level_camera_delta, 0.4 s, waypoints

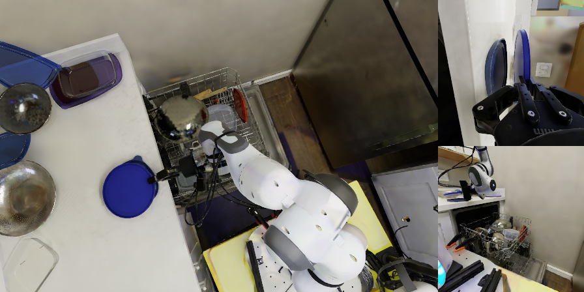R -235 1083 82, -93 14 -34, -13 -99 -7, 12. Camera 1160, 0 98 19, 100 0 0

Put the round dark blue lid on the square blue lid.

R496521512499503495488
